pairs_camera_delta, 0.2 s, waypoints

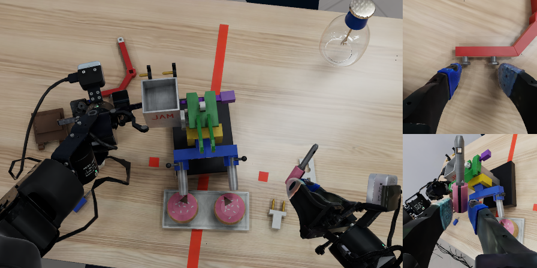R 133 69 657, -55 -64 54, 65 8 76, 15. L -198 -65 956, -14 -31 94, 97 -22 7, 40. Camera 895, 0 -32 -95

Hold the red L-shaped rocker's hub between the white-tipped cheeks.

R: position x=+0 y=+0 z=+0 grip=-15 | L: position x=-1 y=-6 z=-17 rotation rx=+0.0 ry=+0.1 rz=+0.0 grip=-14
